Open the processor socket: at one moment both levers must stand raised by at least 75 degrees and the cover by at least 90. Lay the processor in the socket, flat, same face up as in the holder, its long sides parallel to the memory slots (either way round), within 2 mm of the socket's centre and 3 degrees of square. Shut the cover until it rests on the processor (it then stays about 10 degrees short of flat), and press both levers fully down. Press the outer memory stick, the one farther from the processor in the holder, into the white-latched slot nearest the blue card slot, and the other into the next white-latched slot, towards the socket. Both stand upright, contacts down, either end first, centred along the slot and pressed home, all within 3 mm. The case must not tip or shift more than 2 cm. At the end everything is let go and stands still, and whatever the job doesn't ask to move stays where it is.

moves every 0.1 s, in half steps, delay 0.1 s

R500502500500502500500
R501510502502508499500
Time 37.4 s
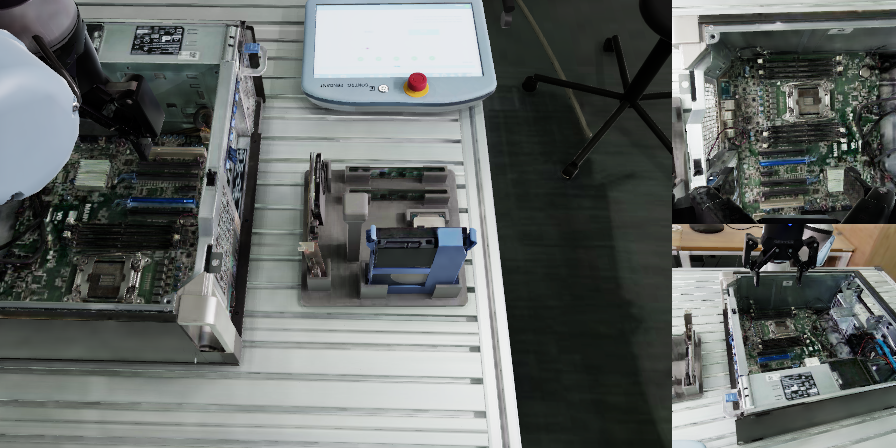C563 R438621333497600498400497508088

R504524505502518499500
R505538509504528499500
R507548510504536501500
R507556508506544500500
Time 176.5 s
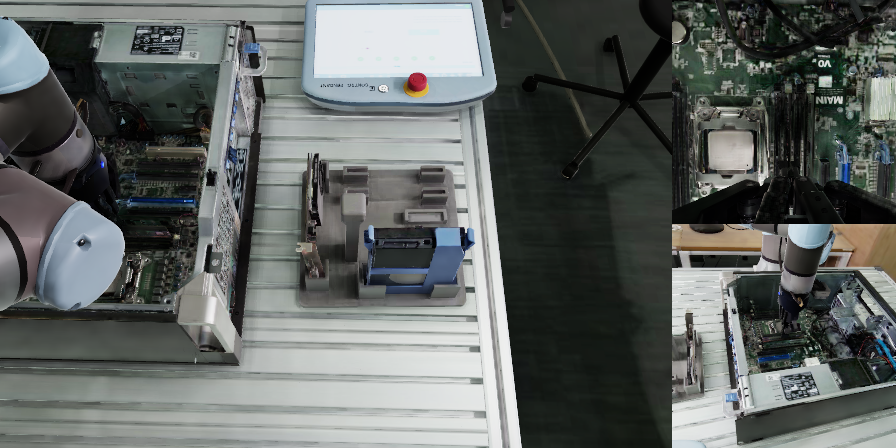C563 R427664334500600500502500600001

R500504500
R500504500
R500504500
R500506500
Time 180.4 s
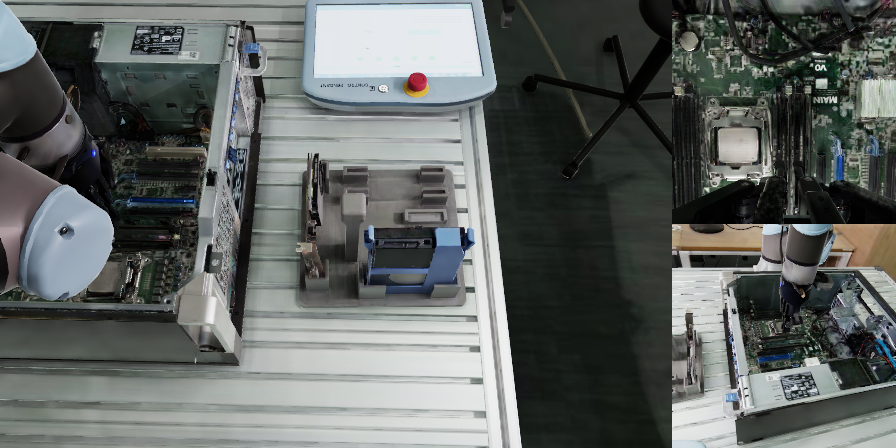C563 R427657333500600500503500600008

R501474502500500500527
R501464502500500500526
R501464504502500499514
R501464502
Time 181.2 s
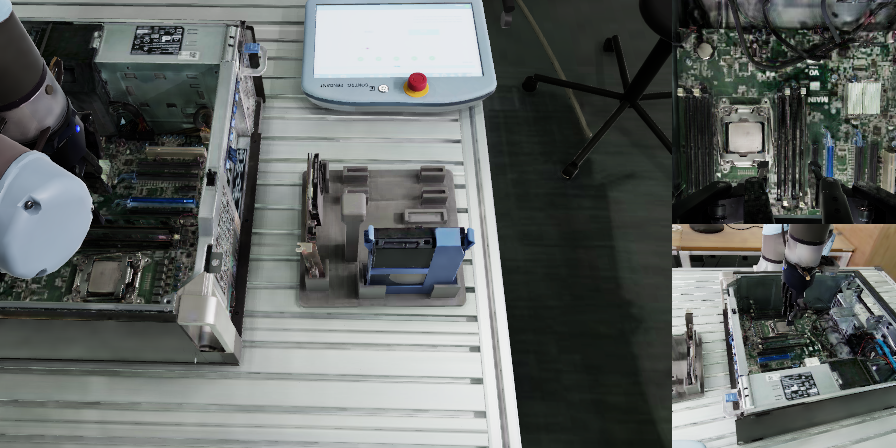C563 R426647333500600500503500600035

R501464504500500500526
R501464504502500499514
R501464502
R501462502
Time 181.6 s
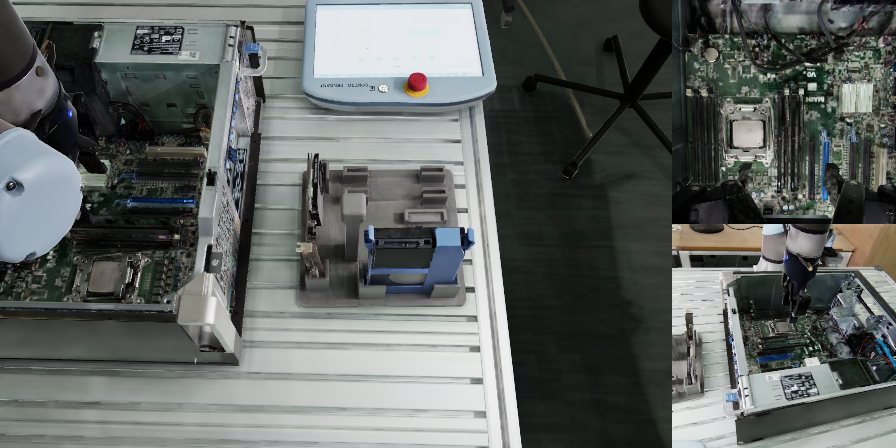C563 R427641333500600500503500600061

R501468502
R501468502500500500527
R501468502500500500527
R501464502500500500526
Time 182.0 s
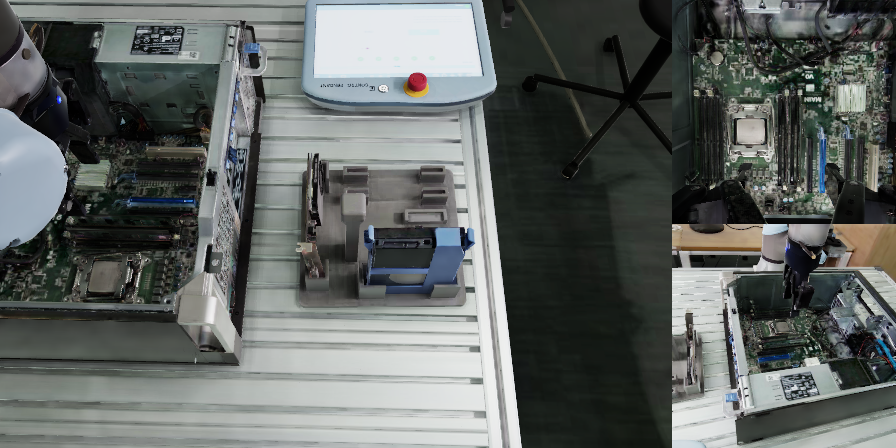C563 R426635333500600499503501600074

R501464502502500499514
R501464502
R501462502
R501468502
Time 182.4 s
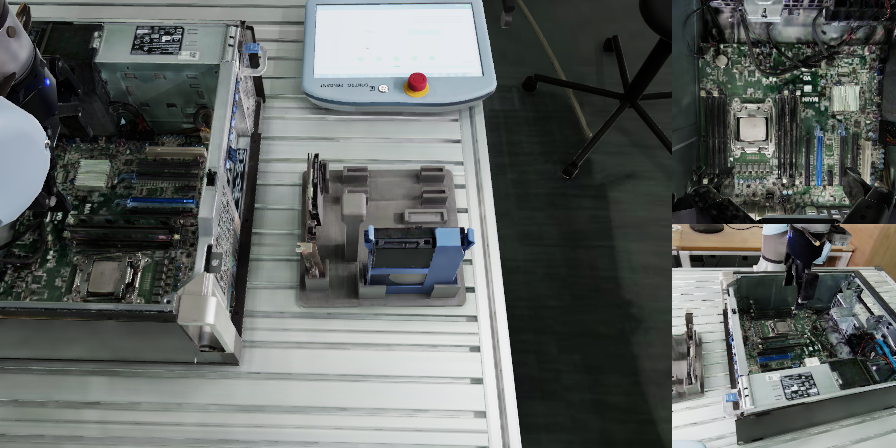C563 R426630333500600500502500600088

R501480502
R501492502
hold
hold
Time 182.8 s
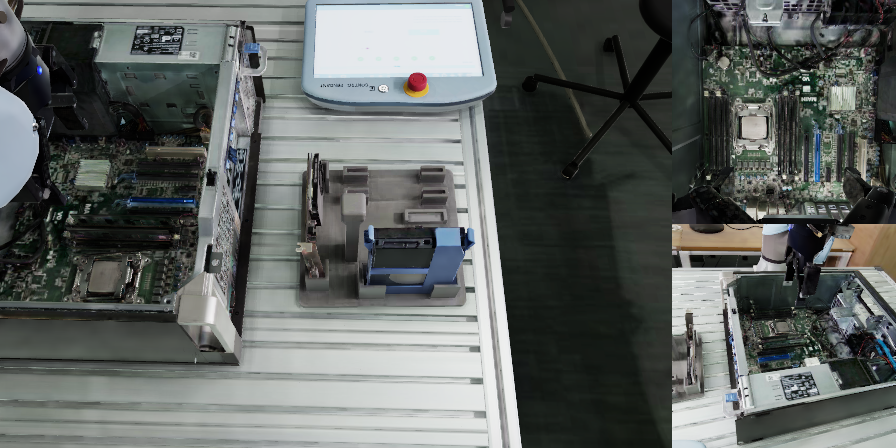C563 R426627333500600500502500600088

hold
hold
hold
hold
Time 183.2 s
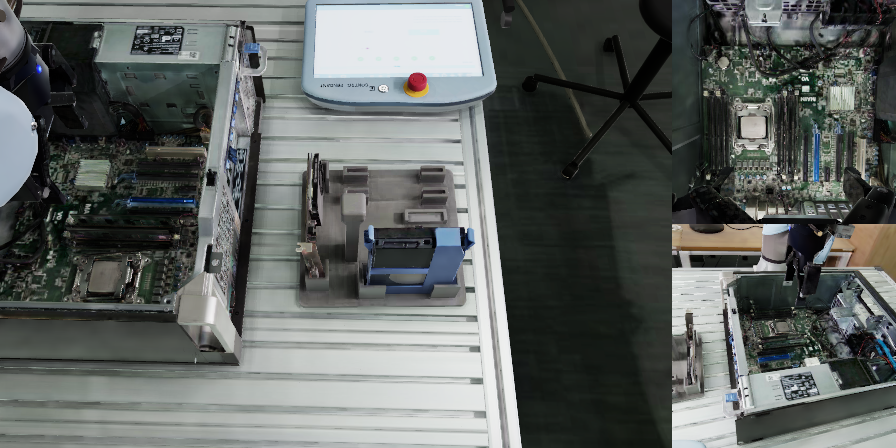C563 R426627333500600500502500600088

hold
hold
hold
hold
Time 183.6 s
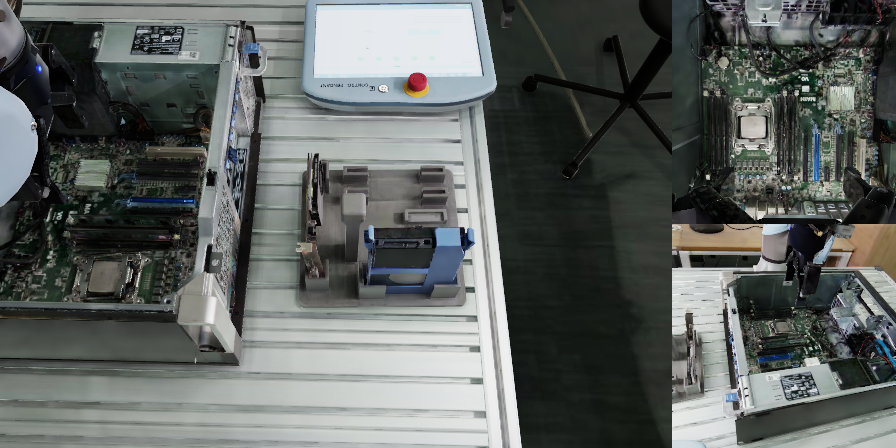C563 R427627333500600500502500600088

hold
hold
hold
hold
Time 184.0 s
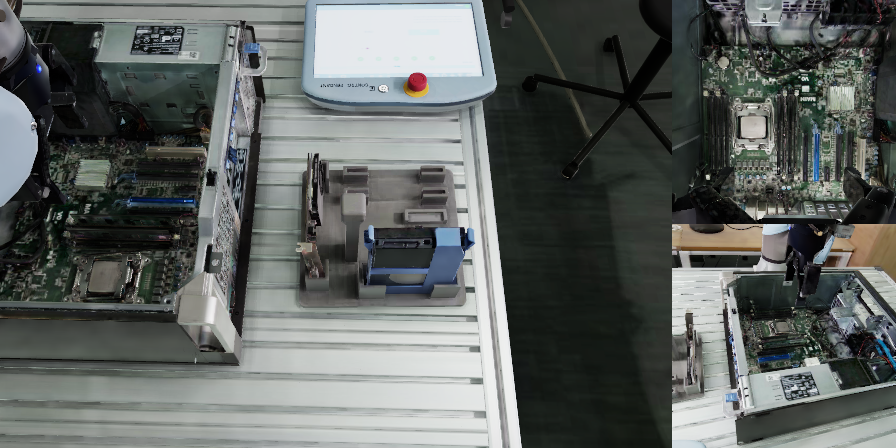C563 R427627333500600500502500600088

done
